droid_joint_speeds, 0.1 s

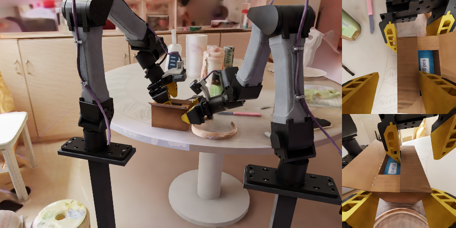R joints 32 109 38 31 -55 -33, 244 52 54, -6 93 -37, 100 5 -3, 73. L joints -13 90 54 -41 30 74, 278 115 86, 9 -53 -84, -100 -2 -10, 70. Camera -597 -137 430, 88 26 -41, 28 -96 0

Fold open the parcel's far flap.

[-0.02, 0.00, 0.02, 0.03, -0.05, 0.01, 0.64, 0.00, -0.07, 0.29, -0.29, -0.03, -0.04, 0.25]
